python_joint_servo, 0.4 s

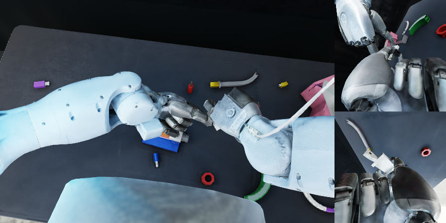R joints 143 -18 -79 123 -96 -22 -36, 418 -149 147, 38 -19 -90, -81 -54 -23, 49, tips -58 -64 200, -56 -123 201, -27 -76 98, -7 -80 92, 11 -87 83. L joints 82 -27 -9 82 3 5 -34, 399 -109 137, -43 -89 -14, 27 2 -96, 18, tips -45 83 194, -45 111 195, -22 76 100, -3 78 94, 16 85 83. Camera 201 -15 773, 33 2 -94, 5 -100 0
right.servo_j([2.499, -0.311, -1.384, 2.150, -1.677, -0.387, -0.626])
right.gripper.move(0.049)
right.move_thumb(-0.058, -0.064, 0.200)
right.move_index(-0.056, -0.123, 0.201)
right.move_middle(-0.027, -0.076, 0.098)
right.move_ring(-0.007, -0.080, 0.092)
right.move_little(0.011, -0.087, 0.083)
left.servo_j([1.434, -0.466, -0.159, 1.434, 0.050, 0.095, -0.592])
left.gripper.move(0.018)
left.move_thumb(-0.045, 0.083, 0.194)
left.move_index(-0.045, 0.111, 0.195)
left.move_middle(-0.022, 0.076, 0.100)
left.move_ring(-0.003, 0.078, 0.094)
left.move_little(0.016, 0.085, 0.083)

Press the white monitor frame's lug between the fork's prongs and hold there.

right.gripper.move(0.011)
right.move_thumb(-0.058, -0.063, 0.200)
left.servo_j([1.434, -0.468, -0.159, 1.436, 0.049, 0.093, -0.591])
left.gripper.move(0.000)
